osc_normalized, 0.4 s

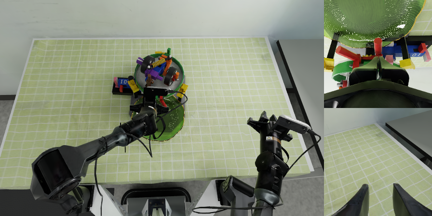R 238 -415 230, 81 -40 -43, -45 -89 -2, 26. L 335 13 154, 64 -5 -77, 9 100 1, 0. Camera -3 1 868, 41 -4 -91, -4 -100 3

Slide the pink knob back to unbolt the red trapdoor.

[0.000, 0.000, 0.000, 0.000, 0.000, 0.000, 0.48, 0.025, -0.003, -0.025, 0.000, 0.000, 0.000, 1.00]
